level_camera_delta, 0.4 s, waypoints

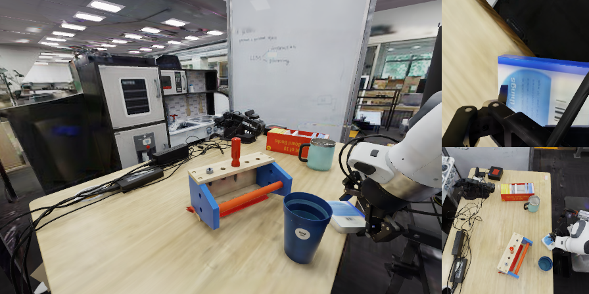R 325 328 375, -1 89 46, 2 46 -89, 84. Camera 342, -1 34 94, 100 1 0

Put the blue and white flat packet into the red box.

R501507495497498500501
